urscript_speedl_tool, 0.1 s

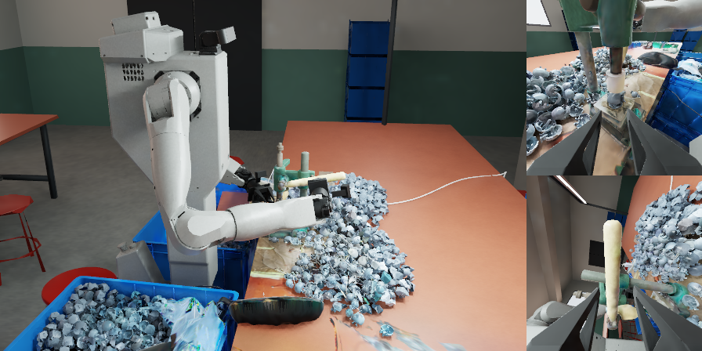R 204 646 1661, 11 1 99, 20 98 -3, 51. L 27 798 1862, 52 19 -83, -85 0 -53, 38. Camera 899, 0 34 94, 100 0 0

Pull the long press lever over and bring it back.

speedl(in_tool([0.032, -0.015, 0.076, -0.02, 0.04, -0.05]), a=5) # right
rq_move(108) # right
speedl(in_tool([0.000, 0.000, 0.000, 0.00, 0.00, 0.00]), a=5) # left
rq_move(143) # left
